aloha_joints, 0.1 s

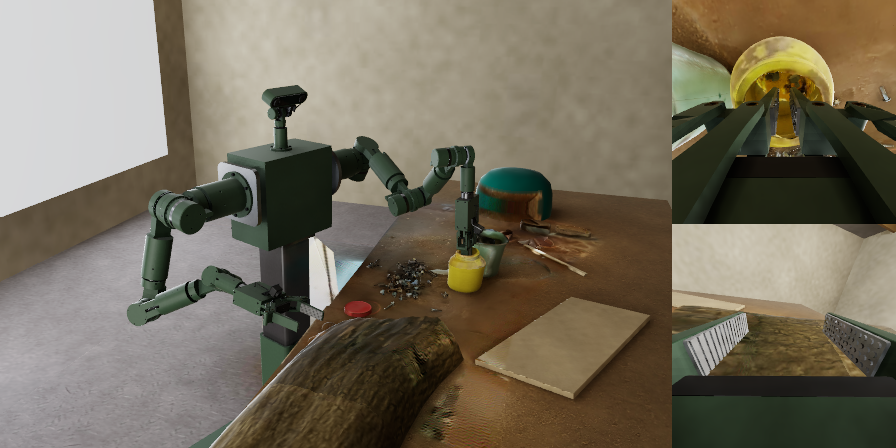R joints 86 -77 67 127 -30 -39 -153, 561 -401 131, 99 8 -7, 9 -99 14, 85. L joints -155 -108 111 -66 -13 126 -42, 605 251 78, 8 -2 -100, 14 -99 3, 13. Torso joints 357. Base. Camera 1445 -1315 841, -62 70 -34, 75 66 0
[-2.697, -1.890, 1.935, -1.148, -0.221, 2.200, -0.730, 0.15, 1.495, -1.349, 1.177, 2.209, -0.518, -0.680, -2.664, 1.00, 0.357, 0.000, 0.000, 0.000]

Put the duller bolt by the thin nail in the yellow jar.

[-2.697, -1.890, 1.935, -1.148, -0.221, 2.200, -0.730, 0.24, 1.495, -1.349, 1.177, 2.209, -0.518, -0.680, -2.664, 1.00, 0.357, 0.000, 0.000, 0.000]
